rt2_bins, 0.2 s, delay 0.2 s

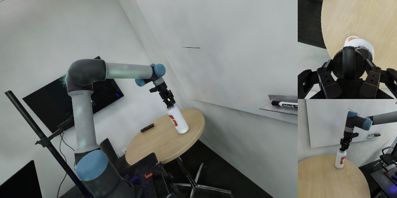R 639 -143 261, 0 0 -100, 63 78 0, 65. Camera -299 -545 546, 85 49 -18, 35 -79 -50

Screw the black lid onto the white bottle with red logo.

0 127 127 128 128 128 127 180
